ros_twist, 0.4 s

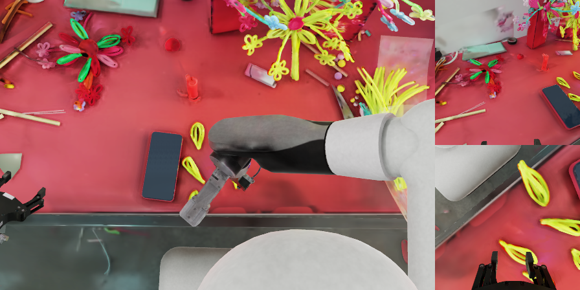R 328 42 51, 0 1 -100, 60 80 0, 41. L 257 449 200, 75 -28 -60, -36 -93 -2, 69. Camera 115 63 1138, 26 2 -97, 6 -100 0

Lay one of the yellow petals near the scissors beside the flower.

right_twist: {linear: {x: -0.119, y: 0.169, z: -0.015}, angular: {x: -0.01, y: -0.01, z: 1.33}}
right_gripper: {position: 0.040}
left_twist: {linear: {x: 0.000, y: 0.000, z: 0.000}, angular: {x: 0.00, y: 0.00, z: 0.00}}
left_gripper: {position: 0.069}
